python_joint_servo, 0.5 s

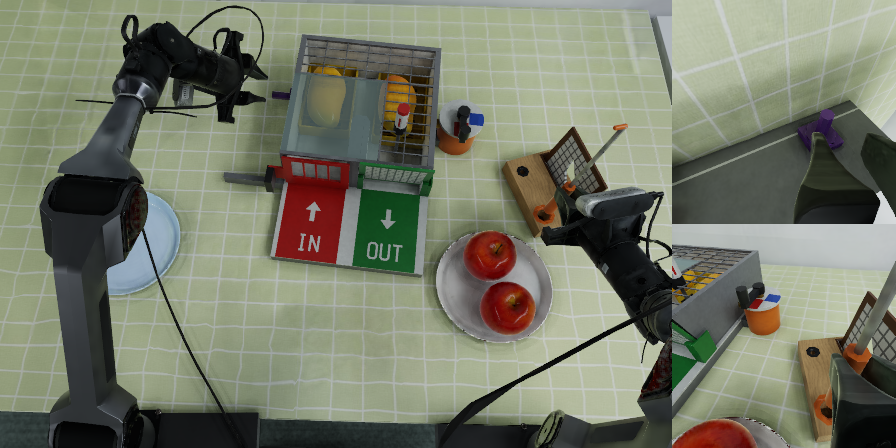R joints -30 91 -24 -58 -52 30, 355 -332 121, 88 23 -41, 24 -97 -3, 16. L joints -6 136 -121 -35 58 -69, 561 157 79, 33 -49 -80, 90 -9 43, 31. Camera -6 0 850, 38 2 -92, 4 -100 0
right.servo_j([-0.520, 1.596, -0.423, -1.006, -0.906, 0.517])
right.gripper.move(0.016)
left.servo_j([-0.104, 2.372, -2.104, -0.607, 1.004, -1.198])
left.gripper.move(0.031)

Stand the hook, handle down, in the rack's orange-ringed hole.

right.servo_j([-0.510, 1.624, -0.406, -0.951, -0.937, 0.458])
right.gripper.move(0.000)
left.gripper.move(0.032)
